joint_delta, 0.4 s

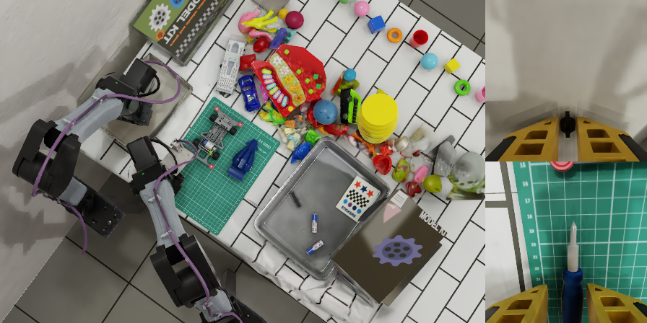R joints 63 114 74 -46 6 61, 184 92 21, 12 2 -99, 3 -100 -1, 25. L joints 6 98 51 -43 0 -15, 266 259 15, 0 0 -100, 36 -93 0, 9. Camera 213 -105 1422, 8 5 -100, 60 -80 1

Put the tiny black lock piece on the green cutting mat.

R500497501493500498501 L500500500500500500491
